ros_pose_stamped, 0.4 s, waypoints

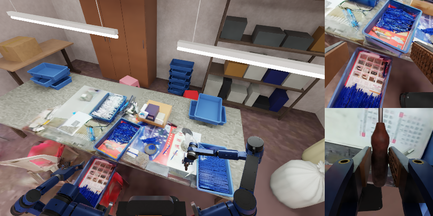R 401 -271 93, 0 0 -100, -10 -99 0, 22. L 315 521 337, 77 -7 -64, -1 -99 11, 75. Camera -105 -18 1298, 71 -3 -71, -1 -100 3
right_pose: {position: {x: 0.4012, y: -0.2712, z: 0.0933}, orientation: {x: -0.999, y: 0.052, z: -0.002, w: 0.001}}
right_gripper: {position: 0.0222}
left_pose: {position: {x: 0.3147, y: 0.5215, z: 0.3366}, orientation: {x: 0.904, y: 0.020, z: 0.424, w: 0.050}}
left_gripper: {position: 0.0751}

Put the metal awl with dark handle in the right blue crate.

right_pose: {position: {x: 0.3707, y: -0.4220, z: 0.1296}, orientation: {x: -0.989, y: 0.145, z: -0.004, w: -0.001}}
right_gripper: {position: 0.0000}
left_pose: {position: {x: 0.3145, y: 0.5215, z: 0.3364}, orientation: {x: 0.904, y: 0.020, z: 0.423, w: 0.050}}
